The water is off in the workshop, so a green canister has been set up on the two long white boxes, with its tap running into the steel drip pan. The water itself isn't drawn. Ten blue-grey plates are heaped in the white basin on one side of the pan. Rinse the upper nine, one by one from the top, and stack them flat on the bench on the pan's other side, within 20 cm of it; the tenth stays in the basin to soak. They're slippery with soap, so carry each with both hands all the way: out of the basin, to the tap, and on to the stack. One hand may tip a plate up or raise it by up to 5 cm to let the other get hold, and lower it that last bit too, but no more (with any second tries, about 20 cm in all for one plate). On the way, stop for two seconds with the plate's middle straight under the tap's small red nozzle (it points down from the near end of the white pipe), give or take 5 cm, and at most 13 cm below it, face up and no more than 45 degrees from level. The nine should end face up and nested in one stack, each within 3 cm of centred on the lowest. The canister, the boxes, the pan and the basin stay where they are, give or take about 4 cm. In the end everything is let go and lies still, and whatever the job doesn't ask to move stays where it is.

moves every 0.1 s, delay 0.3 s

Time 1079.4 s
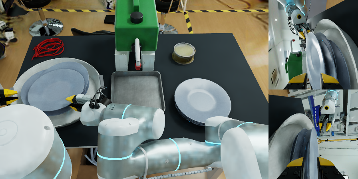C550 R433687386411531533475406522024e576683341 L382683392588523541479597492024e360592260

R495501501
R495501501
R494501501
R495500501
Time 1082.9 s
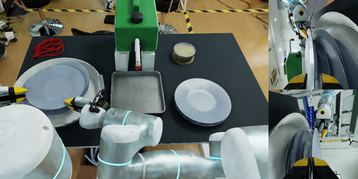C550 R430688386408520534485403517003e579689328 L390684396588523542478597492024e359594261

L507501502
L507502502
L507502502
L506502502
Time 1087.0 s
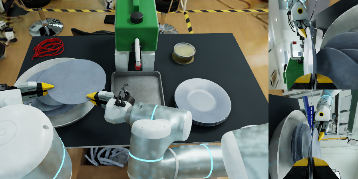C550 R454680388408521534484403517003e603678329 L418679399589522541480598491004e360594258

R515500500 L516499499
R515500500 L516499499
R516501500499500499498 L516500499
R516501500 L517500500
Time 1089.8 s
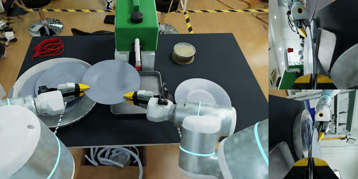C550 R491682390407521531483403517003e642649305 L454681400587522544480598491004e359610263

R517505502 L517502499
R517506502 L517503499
R517505502500500500498 L517502499
R517505502 L517502499
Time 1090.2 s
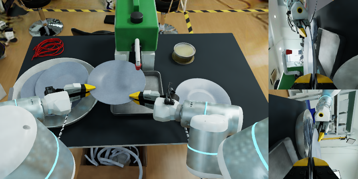C550 R497683390407521530483403516003e646643300 L460682401587521545481598491004e359615265

R517505502 L517502499
R517506502 L517503499
R517506502499500499498 L517502499
R516505502 L515502499
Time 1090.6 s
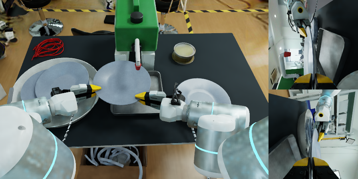C550 R502684390407521530483403516003e649637295 L466683401587521545481598491004e359620267

R514505502e503492487 L514501499500500500496
R513505502e501495486 L512502499
R512506502 L512502499
R511505502 L511501499
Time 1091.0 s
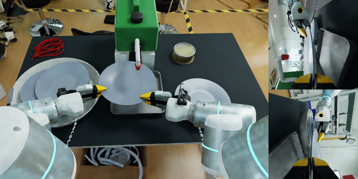C550 R508684391407522529483403516003e651632291 L471684401587521545481598491004e360624270

R510504502 L510500499
R510504502 L509500498
R509504502 L508500498
R508505501 L508501498
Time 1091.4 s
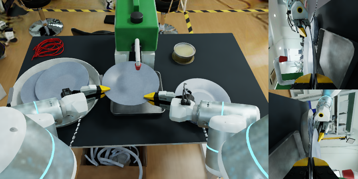C550 R511685391407522530483403516003e651630288 L475685401586521546481598491004e360627272

R508505502 L508501498
R508504502 L507500498
R507504502 L507500499
R507504502 L507500499
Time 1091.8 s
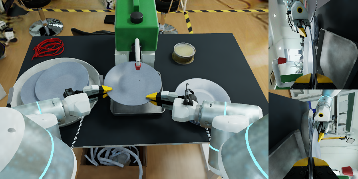C550 R513685391407522529483403516003e652628286 L477685402586521546481598491004e360629274

R507504502 L507500498
R507504501 L507500498
R507504501 L507500498
R507504501 L507500498
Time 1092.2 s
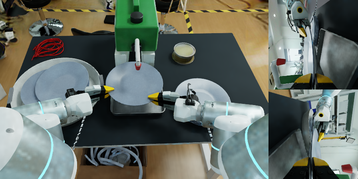C550 R515686391407522530483403516003e652627285 L478685402586521546481598491004e361631275

R507504502 L507500498
R507503502 L507500498
R507503502 L507499498
R505503501 L505499498
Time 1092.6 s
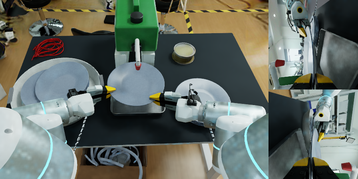C550 R517686391407522530483403516003e653626284 L480686402586521546481598490004e361632276

R504503501 L504499498
R503503501 L503499498
R503503501 L503499498
R503503501 L502499498
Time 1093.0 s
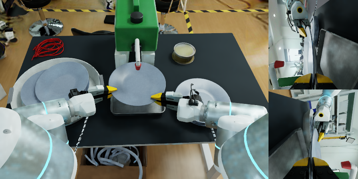C550 R518686391407522530483403516003e653625283 L481686402586521546481598491004e361633277

R503503501 L502499498
R502503502 L502499498
R502502502 L502499499
R502502501 L502499499
R502502501 L502499498
R502502501 L501499498
R502502501 L501499498
R502502501 L502499498
R501502501 L502499499
R501502501 L501499499
L501499499
L501499499
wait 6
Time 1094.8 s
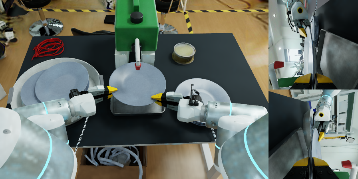C550 R518687391407522530483403516003e653625283 L482686402587521545481598490004e361633277

hold
hold
hold
hold
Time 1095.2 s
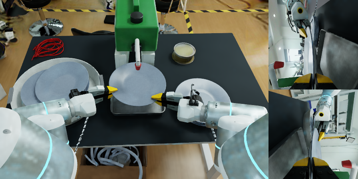C550 R518687391407522530483403517003e653625283 L482686402587521545481598490004e361633277

hold
hold
hold
hold
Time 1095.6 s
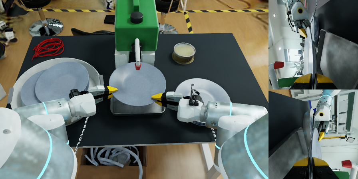C550 R518687392407522530483403517003e653625283 L482686402587521545481598490004e361633277

hold
hold
hold
hold
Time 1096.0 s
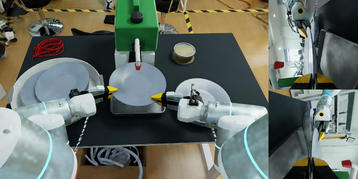C550 R519687392407522530483403517003e653625283 L482686402587521545481598490004e361633277

hold
hold
hold
hold
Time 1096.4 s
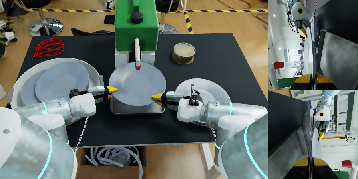C550 R519687392407522530483403517003e653625283 L482686402587521545481598490004e361633277

R506500499500499500498 L506500499
R512500498 L512501498500499500496
R516501498 L517501497
R516501497 L517502498
R515501497 L516501498
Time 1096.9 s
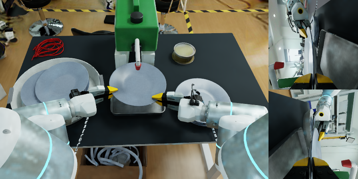C550 R520687392407522529483403516003e653623282 L483686401586521546481598491004e362634277

R516501497 L517501498
R516501497 L517501498
R516501497 L517501498
R511500498 L512501499
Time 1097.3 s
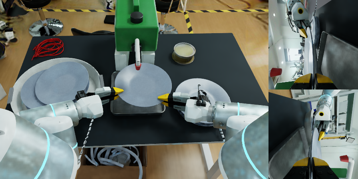C550 R526687391407522529483403516003e654618278 L489686400586521546481598490004e364640280

R511500498 L512501499
R513501497500499500498 L514501499500499501496
R515501497 L516501498
R515501497 L517501498
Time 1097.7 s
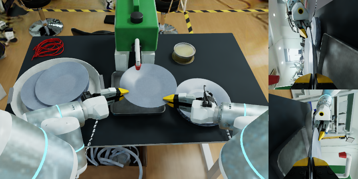C550 R531687390407522529482403516003e654614275 L494687399586521546481598490004e366645283

R515501497 L516501498
R516501497499499499498 L517501498499500501496
R516501497e501484496 L517501498
R516500497 L517500498
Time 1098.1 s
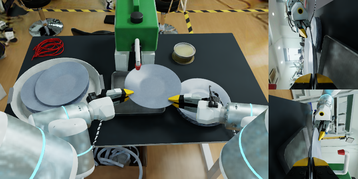C550 R536688390407522528482403516003e654610272 L499687399586522547481598490004e368650287

R511501497 L512500499
R511502497 L513501499
R513502497500499499498 L514501499500499501497
R516501497 L517501499
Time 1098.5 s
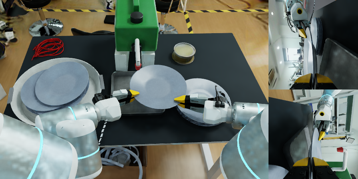C550 R542688389406523527481403517003e654604270 L505687398585523547480597489004e371655292

R515501497 L517501499
R515502497 L517501499
R515502497499499499498 L516501498500499501497
R515501496 L517501498
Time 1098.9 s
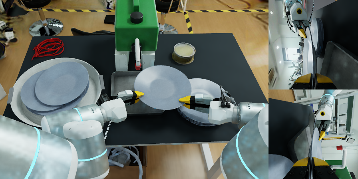C550 R547688389406523527481403516003e654601269 L510687397585523548480597488004e375660295

R515501497 L517501499
R515501497 L516501499500500501497
R515501496 L516500499
R515501496499499500498 L517500499499500501497
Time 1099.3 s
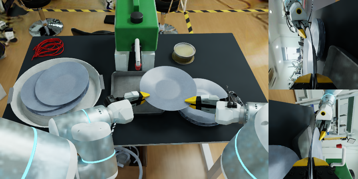C550 R553688388406524526479404517004e654597268 L516688396584524549479597488003e380665299

R515501496e500488501 L517501499e514509523
R515501497 L517500499500500502497
R515502497499499499498 L516502499
R515503496 L517501499500500502497
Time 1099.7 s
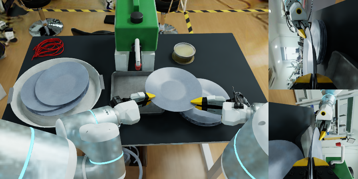C550 R559688387406524525480404517004e653594266 L522688395584525549479597486003e385669305

R515502496498499499498 L516501499
R510502496 L512501500499500501497
R510502496 L511501500
R511502496498499501497 L513501501499499501497e517509514
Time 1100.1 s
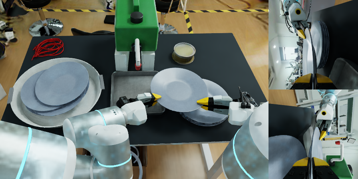C550 R565688387406525524479404518004e653590266 L527688394583527549477596486003e389672311

R513502495 L516501501
R514502495498500501497 L516501501499500502497
R513502495 L515501501
R513502495498499501497 L516500501499500502497
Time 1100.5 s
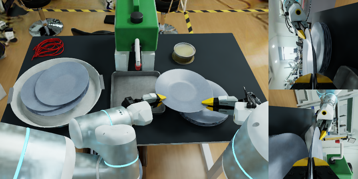C550 R570689386406525523479404519004e653588266 L533688393583528548477596483003e395675317

R513502495497499501497 L515501500
R513502495 L515500500e520507513
R507502496 L509501502500499501497
R507503496 L509502502
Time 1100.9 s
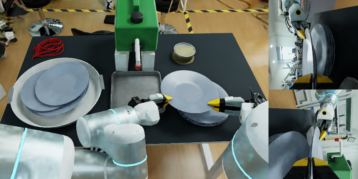C550 R576689386406525523480404521004e653586266 L539688392583530547476595481003e402678323

R508503495498499501497 L510503502499499501497
R509503495 L511503501
R508503496 L510502502
R507503496 L509503502
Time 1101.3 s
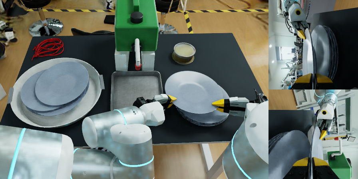C550 R581689385406525522481405523004e653585267 L543688391582531547475595480003e408680326

R506503495 L508503502500500501497
R505503495 L507502502
R504502496499500501497 L506501503
R503502496 L505501503500499501497
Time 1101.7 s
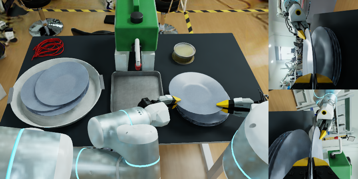C550 R585690385406524522481405524004e653585267 L548689391582532547475595479003e413682328

R502502496 L504502503
R502502496498499500497 L504501503
R502502496 L504502503
R501502496 L503501503
